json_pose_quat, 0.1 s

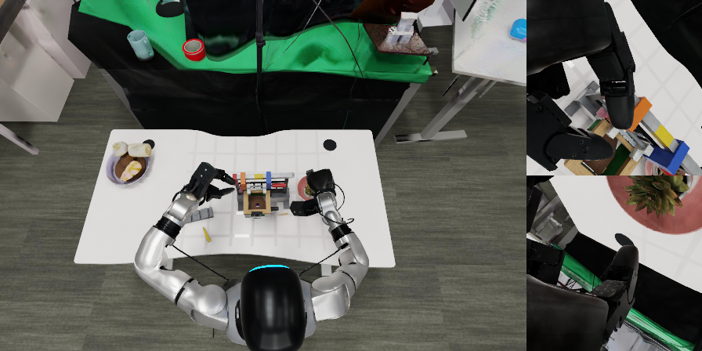R 383 -218 114, 19 -27 -94, 93 37 8, 79, tips -11 40 128, -6 131 127, -44 50 62. L 349 87 266, -14 -91 -38, -98 7 19, 15, tips -14 -76 124, -12 -100 123, -52 -47 58. Camera 1 3 1077, 42 -2 -91, -8 -100 -2
{"right": {"position": [0.383, -0.218, 0.114], "rotation": [0.157, 0.557, 0.813, -0.060], "gripper": 0.079, "thumb": [-0.011, 0.040, 0.128], "index": [-0.006, 0.131, 0.127], "middle": [-0.044, 0.050, 0.062]}, "left": {"position": [0.349, 0.087, 0.266], "rotation": [0.456, 0.604, -0.572, 0.316], "gripper": 0.015, "thumb": [-0.014, -0.076, 0.124], "index": [-0.012, -0.100, 0.123], "middle": [-0.052, -0.047, 0.058]}}

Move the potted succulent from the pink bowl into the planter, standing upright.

{"right": {"position": [0.394, -0.201, 0.103], "rotation": [0.153, 0.545, 0.820, -0.086], "gripper": 0.086, "thumb": [-0.011, 0.040, 0.129]}, "left": {"position": [0.345, 0.090, 0.268], "rotation": [0.513, 0.593, -0.527, 0.328], "gripper": 0.021, "thumb": [-0.014, -0.077, 0.124]}}
